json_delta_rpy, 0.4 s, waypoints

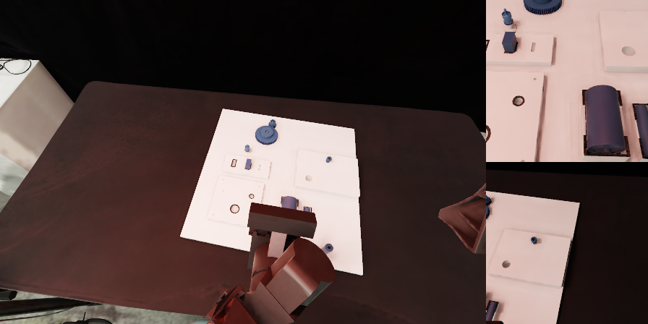R 331 -252 221, 75 1 -66, -1 -100 -2, 27. L 344 -21 38, 80 -15 -58, -17 -99 1, 6. Camera 225 38 528, 53 0 -85, 1 -100 1

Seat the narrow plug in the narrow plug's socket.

{"right": {"position": {"x": -0.1, "y": 0.0, "z": 0.3}, "rotation": {"roll": -0.1, "pitch": 0.1, "yaw": 0.0}}, "left": {"position": {"x": 17.8, "y": -1.4, "z": 96.6}, "rotation": {"roll": -3.5, "pitch": -3.6, "yaw": 0.1}, "grip": 0.00}}
